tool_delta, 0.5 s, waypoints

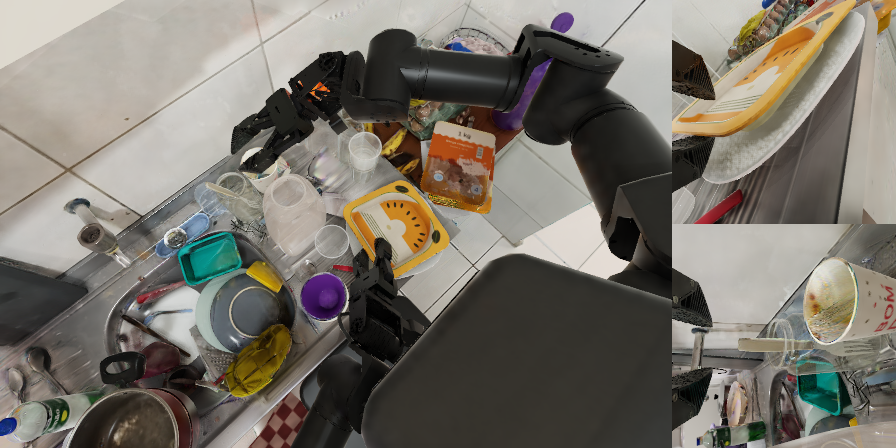R -194 584 332, -80 49 -36, 42 1 -91, 39. L 81 755 208, 5 57 82, -69 62 -39, 32. Camera 925, 0 95 32, 100 0 0

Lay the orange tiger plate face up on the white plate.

R500500500500500500501 L492498475500501500501
